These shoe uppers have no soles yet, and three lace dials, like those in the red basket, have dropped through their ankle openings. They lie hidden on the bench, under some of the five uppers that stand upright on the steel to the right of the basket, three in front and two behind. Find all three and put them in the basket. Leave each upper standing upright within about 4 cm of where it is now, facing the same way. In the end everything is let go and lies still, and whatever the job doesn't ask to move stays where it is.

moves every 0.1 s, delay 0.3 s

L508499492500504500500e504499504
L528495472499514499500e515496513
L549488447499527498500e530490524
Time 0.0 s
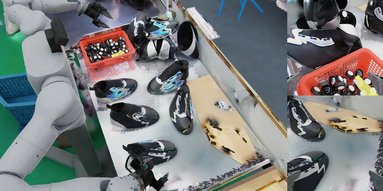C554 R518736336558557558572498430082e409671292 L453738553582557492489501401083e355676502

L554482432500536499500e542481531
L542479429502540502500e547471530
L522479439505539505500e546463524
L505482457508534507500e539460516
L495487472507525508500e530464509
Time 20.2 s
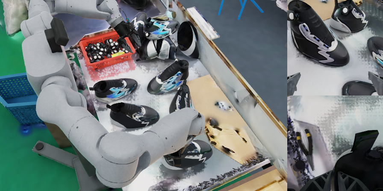C554 R528745345483598491496509600006e486648307 L493741495559566452453480414083e382680514

L539531394496512503500e562538477
L534523389500515502500e566530473
L528515389504517500500e567520470
L520510392507518499500e565511467
L512506400509519497500e562503465
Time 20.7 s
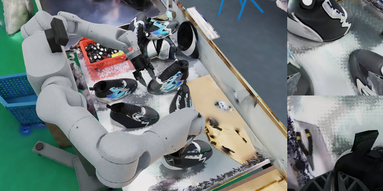C554 R528745345483598491496509600006e486648307 L514764446547563438444467424083e410704503

L506504411511518495500e556497465
L502503425513517494500e550492466
L500501437513516493500e543489467
L500500450512513493500e536488471
L499501462511511494500e527489476
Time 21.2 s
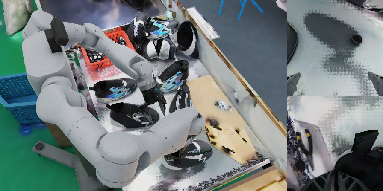C554 R528745345483598491496509600006e486648307 L519768399531572438422483440083e438707487

L498501474509508495500e519491482
L499500486505504496500e511494490
L500501495502502499500e504497497
hold
hold
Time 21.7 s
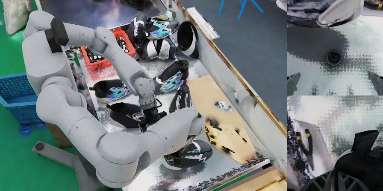C554 R528745345483598491496509600006e486648307 L519768382529578445412499452083e451703476

hold
hold
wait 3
L502507496500500500475
L505514491500500500475
L505520487500500500485
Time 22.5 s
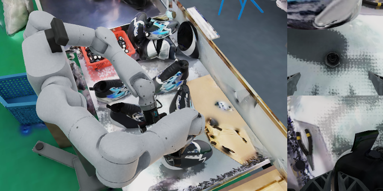C554 R528745345483598491496509600006e486648307 L519768381529579446412499453083e452703475

L505521486
L504520487
L504518488
L503516490
L503514491
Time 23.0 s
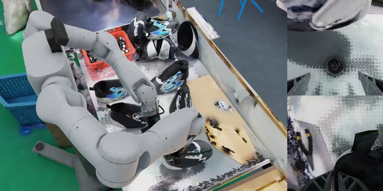C554 R528745345483598491496509600006e486648307 L522775377530579446412500452058e454704469

L502512492
L501511493
L500507496500500500460
L499503498500500500460
L499501499500500500460
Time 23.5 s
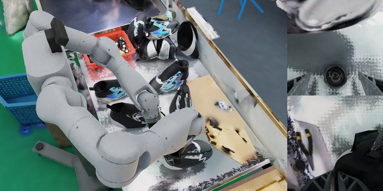C554 R528745345483598491496509600006e486648307 L524782372530579446412500452058e455705461

L499501500500500500472
L499501500500500500472
L499501500500500500472
L497492502
L496482504
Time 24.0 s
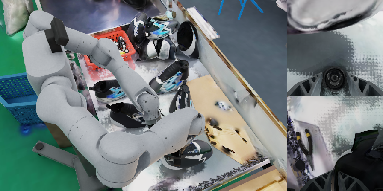C554 R528745345483598491496509600005e486648307 L525783372530579446412500452029e455706461

L497470507
L498464509
L498463508
L498465507
L500479504e503489511
L502492502e503492505
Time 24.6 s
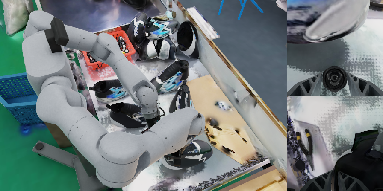C554 R528745345483598491496509600005e486648307 L522772374529579446412500452029e455703467

L501500502
hold
hold
hold
hold
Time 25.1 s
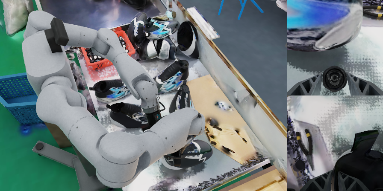C554 R528745345483598491496509600005e486648307 L522765376529579446412500452029e455700472

hold
L493493511
L487486522
L486483529501500501490
L486482530e490485531
L487482528e490483531
L486486531
L484488532
L483489533501500500490
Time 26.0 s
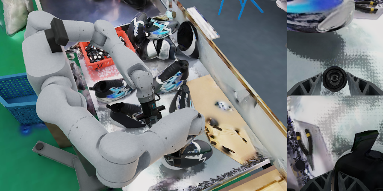C554 R528745345483598491496509600005e486648307 L515758387528579446412499453029e451697483

L490492521e492483519
L490493521e491481518
L485495528502500500490
L483495534
L488496522
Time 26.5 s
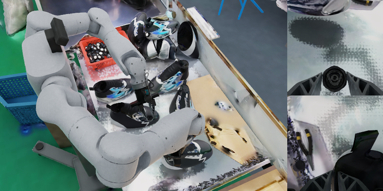C554 R528745345483598491496509600005e486648307 L509753400528580446412500453029e444690496

L489498523
L484499527501501501490e481482518
L482500534e476479520
L489499523
L489499524
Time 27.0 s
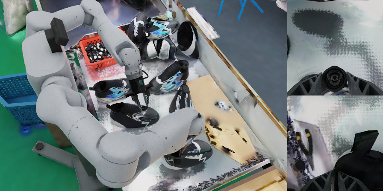C554 R528745345483598491496509600005e486648307 L501751415527581448412499453029e434683506

L484499528
L482500535
L488500522501499501490
L489500522
L485500527
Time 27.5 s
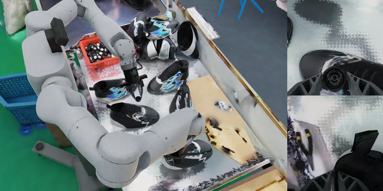C554 R528745345483598491496509600005e486648307 L493751429527581448411500453029e423676513

L482501535501499500490
L488500523
L488499522501500501490
L485499527
L483500534
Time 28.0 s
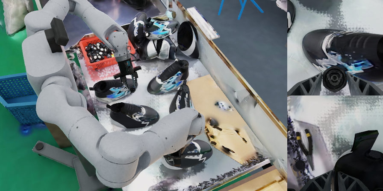C554 R528745345483598491496509600005e486648307 L487751441527582449412500452029e410672517

L488500523
L488500523501499500490
L485499527
L483500534501499501490
L489500523
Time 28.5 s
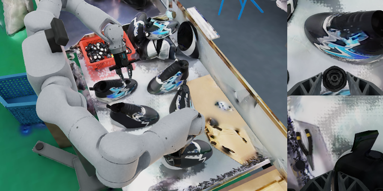C554 R528745345483598491496509600005e486648307 L481751452526582450412500453029e400669519

L489500524
L485500528501500500490
L483501536
L489500524
L489501524
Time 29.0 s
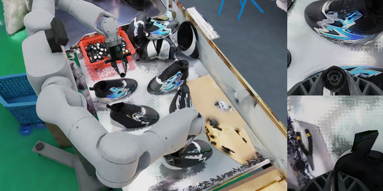C554 R528745345483598491496509600005e486648307 L473750467526583450411500454029e388667518

L485500528501500501490
L482501536
L489500524
L489500524
L485499528501500500490
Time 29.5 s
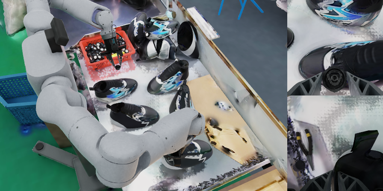C554 R528745345483598491496509600005e486648307 L465750480525584451411499454029e379665516

L483500536
L490499524
L490501524502499501490
L486501529
L483502535
